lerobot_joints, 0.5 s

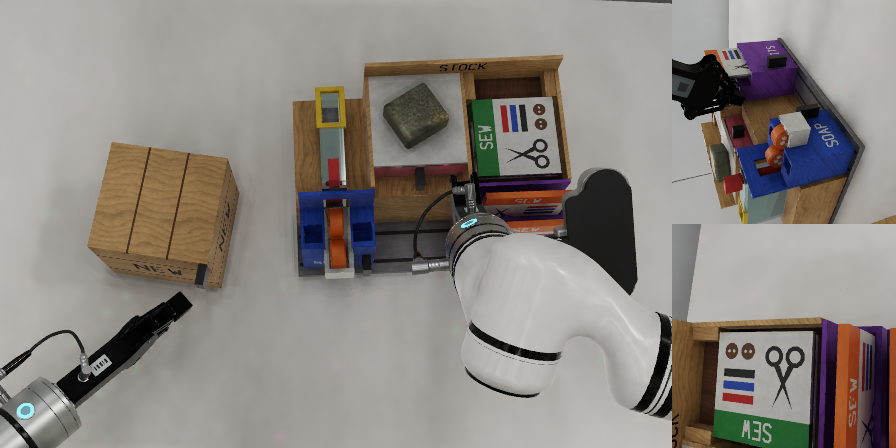R joints 55 101 -136 -93 30 83 158, 418 -98 104, 49 -1 -87, -86 -17 -48, 0. L joints -4 -78 162 79 -48 40 104, 317 164 89, 70 -62 -35, -15 35 -92, 0. Camera 165 10 905, 28 1 -96, 5 -100 0
{"right_j1.pos": 55.1, "right_j2.pos": 100.9, "right_j3.pos": -135.7, "right_j4.pos": -93.3, "right_j5.pos": 30.1, "right_j6.pos": 82.7, "right_j7.pos": 157.6, "right_grip.pos": 0, "left_j1.pos": -3.7, "left_j2.pos": -78.2, "left_j3.pos": 161.6, "left_j4.pos": 79.2, "left_j5.pos": -47.6, "left_j6.pos": 40.1, "left_j7.pos": 104.4, "left_grip.pos": 0}

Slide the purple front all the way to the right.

{"right_j1.pos": 57.1, "right_j2.pos": 100.1, "right_j3.pos": -134.4, "right_j4.pos": -98.4, "right_j5.pos": 31.9, "right_j6.pos": 88.6, "right_j7.pos": 158.4, "right_grip.pos": 0, "left_j1.pos": -5.1, "left_j2.pos": -80.6, "left_j3.pos": 160.9, "left_j4.pos": 77.5, "left_j5.pos": -48.1, "left_j6.pos": 38.6, "left_j7.pos": 104.6, "left_grip.pos": 0}
